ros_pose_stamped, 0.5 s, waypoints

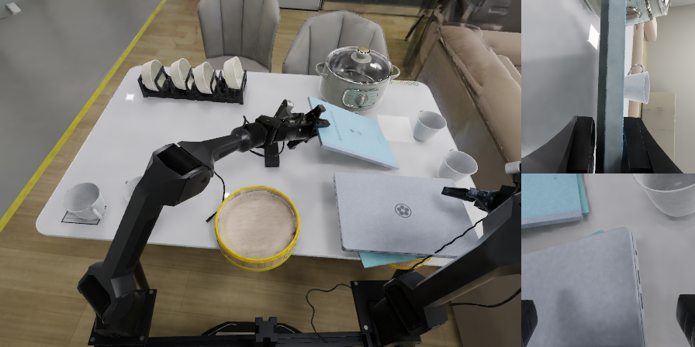R 251 -498 117, 69 29 -67, -3 -91 -42, 89. L 474 -166 125, 51 -77 -38, 5 -42 91, 14. Camera -134 1 695, 60 0 -80, 3 -100 2
right_pose: {position: {x: 0.2508, y: -0.4979, z: 0.1173}, orientation: {x: -0.909, y: 0.095, z: -0.357, w: 0.195}}
right_gripper: {position: 0.0893}
left_pose: {position: {x: 0.4737, y: -0.1655, z: 0.1252}, orientation: {x: 0.815, y: 0.163, z: 0.210, w: 0.515}}
left_gripper: {position: 0.0139}

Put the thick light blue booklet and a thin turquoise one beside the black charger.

right_pose: {position: {x: 0.2508, y: -0.4979, z: 0.1174}, orientation: {x: -0.909, y: 0.095, z: -0.357, w: 0.195}}
left_pose: {position: {x: 0.4659, y: -0.1695, z: 0.1044}, orientation: {x: 0.841, y: 0.139, z: 0.201, w: 0.483}}
left_gripper: {position: 0.0383}
